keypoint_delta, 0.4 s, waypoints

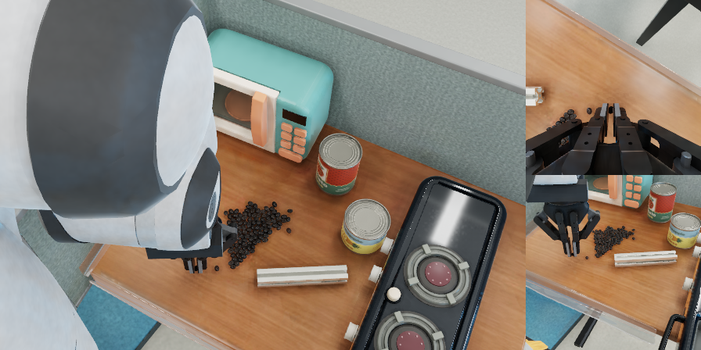R -98 813 360, -1 99 -14, -100 -1 -4, 6. Camera 851, 0 85 53, 100 0 0

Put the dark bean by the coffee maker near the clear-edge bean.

R495504483494499496505499499
